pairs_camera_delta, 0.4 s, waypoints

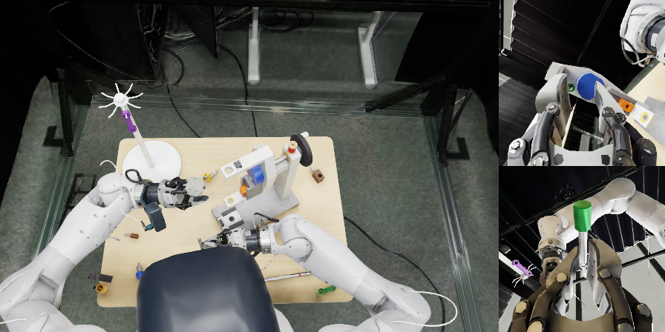R -120 215 1031, -99 12 -1, 9 65 -75, 8. L -116 71 979, 98 -1 -20, 13 81 58, 28. Camera 1255, 2 -44 -90

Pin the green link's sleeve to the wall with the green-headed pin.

R: position x=+56 y=-31 z=-38 rotation rx=-7.1 ry=-16.3 rz=+22.8 grip=-8 | L: position x=+17 y=+8 z=-33 rotation rx=+17.4 ry=-0.5 rz=+0.7 grip=-1
